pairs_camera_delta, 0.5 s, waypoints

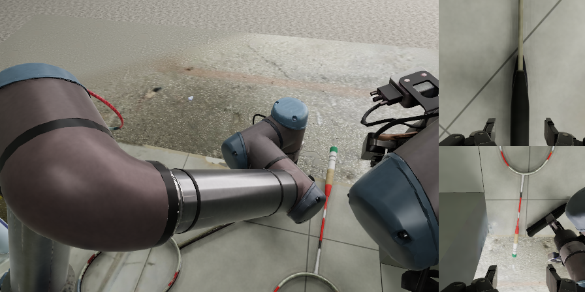R 275 25 503, 13 20 97, -97 -19 17, 60. L 158 131 899, 4 65 76, -45 -66 60, 60. Camera 835, 0 -65 -76

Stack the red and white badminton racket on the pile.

R: position x=+0 y=+0 z=+0 rotation rx=+0.0 ry=+0.0 rz=+0.0 grip=+1 | L: position x=+7 y=-26 z=-19 rotation rx=+0.1 ry=-0.8 rz=-1.6 grip=+1
